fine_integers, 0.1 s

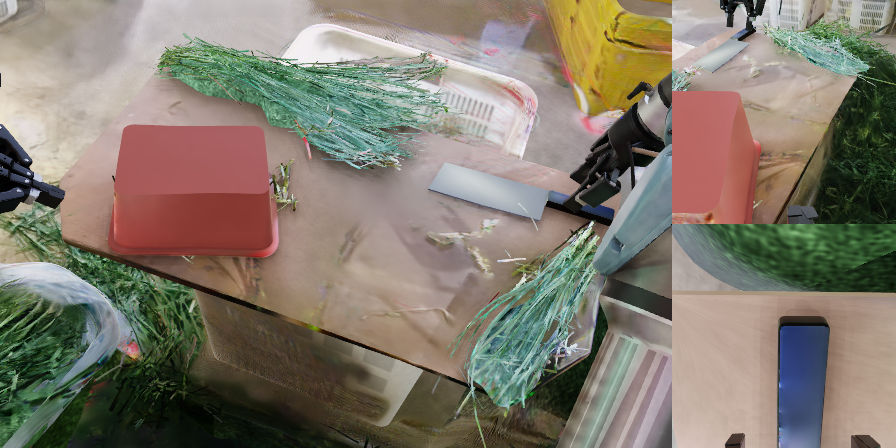R 779 -521 39, 15 31 -94, -90 44 0, 60. L 638 197 173, 0 -82 -57, -100 0 0, 0. Camera 6 -1 847, 65 -14 -75, -9 -99 10
77938,-52077,3869,-14940,24116,2647,5969,63769,19681,17336,16473,-16409,8593,0

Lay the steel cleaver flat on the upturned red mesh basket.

78222,-51339,2012,-14949,24092,2669,2016,63747,19663,17326,16473,-16398,8591,39
